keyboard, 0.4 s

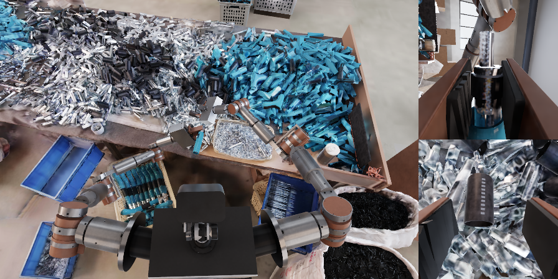R -53 1115 846, -59 67 45, 35 -29 89, 47. L -41 1018 658, 91 -40 9, -41 -91 9, 17. Camera 1222, 0 86 51, 100 0 0

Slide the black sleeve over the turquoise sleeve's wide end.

R> a21 f26 w9 l1 L> x17
